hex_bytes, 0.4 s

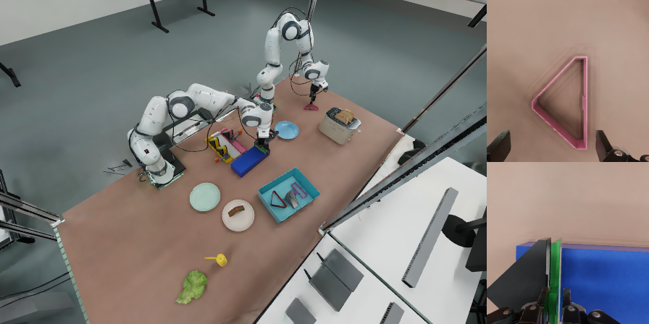R 128 1077 855, 0 100 0, -71 0 -70, 14. L 609 1128 1413, 0 100 1, -11 1 -99, 84. Camera 1204, 0 83 55, 100 0 0

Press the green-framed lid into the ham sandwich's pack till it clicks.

7F97FC7F6800800800D2D800800800800800800000
